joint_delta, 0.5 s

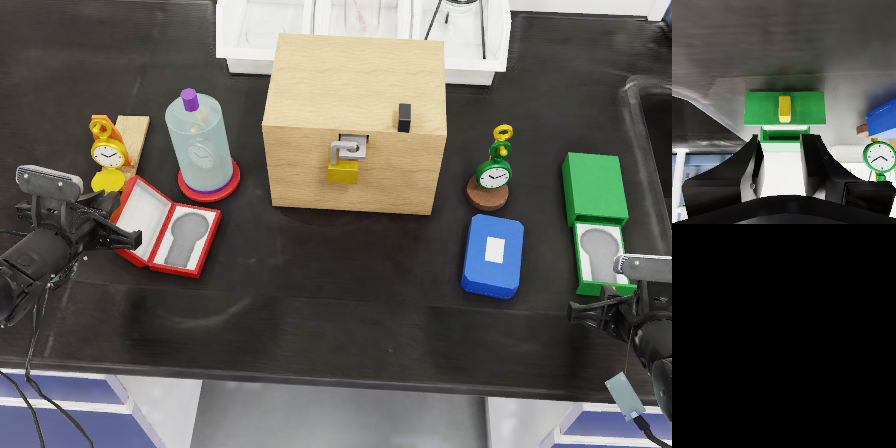R joints -9 108 -45 -19 -18 14, 447 -357 63, 79 -4 -61, 5 100 0, 25. L joints 11 119 -62 42 -33 -26, 533 333 90, 89 -19 -42, 21 98 1, 0. Camera 17 -17 816, 56 4 -82, 7 -100 0

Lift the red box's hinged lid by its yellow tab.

R500500500500500500499 L521530484520479493500
